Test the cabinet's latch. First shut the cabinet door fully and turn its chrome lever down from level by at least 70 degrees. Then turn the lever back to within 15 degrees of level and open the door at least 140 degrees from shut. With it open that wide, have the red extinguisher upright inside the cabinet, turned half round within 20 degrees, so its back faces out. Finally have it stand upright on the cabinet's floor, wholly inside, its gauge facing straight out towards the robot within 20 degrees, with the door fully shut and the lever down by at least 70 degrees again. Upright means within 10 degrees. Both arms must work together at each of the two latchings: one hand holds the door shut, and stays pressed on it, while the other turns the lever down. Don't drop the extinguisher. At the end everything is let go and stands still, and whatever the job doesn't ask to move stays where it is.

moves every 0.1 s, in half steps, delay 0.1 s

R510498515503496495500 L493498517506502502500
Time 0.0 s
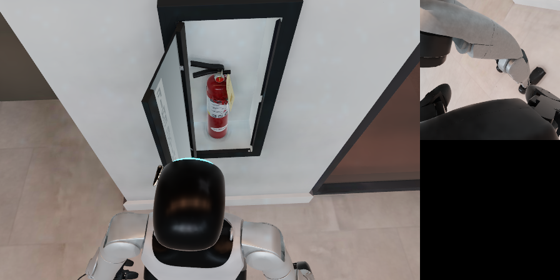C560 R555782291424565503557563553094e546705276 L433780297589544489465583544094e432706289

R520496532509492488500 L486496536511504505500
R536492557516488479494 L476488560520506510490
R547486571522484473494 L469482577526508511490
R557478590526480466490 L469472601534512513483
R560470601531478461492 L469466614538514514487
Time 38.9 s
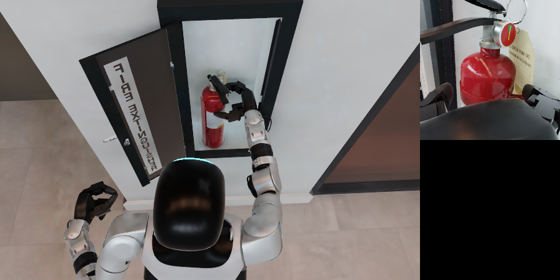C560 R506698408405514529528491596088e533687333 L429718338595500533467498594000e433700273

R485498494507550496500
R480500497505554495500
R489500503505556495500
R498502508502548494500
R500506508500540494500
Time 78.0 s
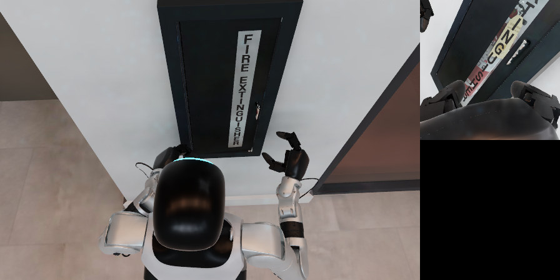C560 R544703370435521573554445563059e549706287 L485718359575566505502490599060e436708305

hold
hold
hold
hold
hold
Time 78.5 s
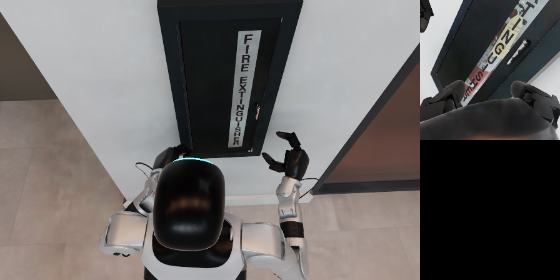C560 R544703370435521573554445563059e549706287 L485718359575566504503490600060e436708305

hold
hold
hold
hold
hold
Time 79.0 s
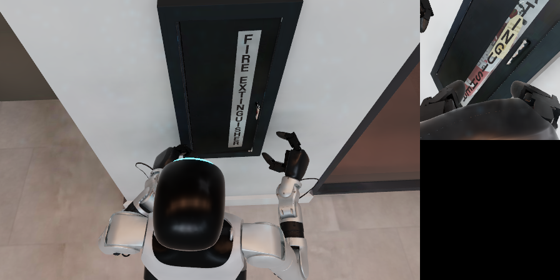C560 R544703370435521573554445563059e549706287 L485718359575566504503490600060e436708305

done
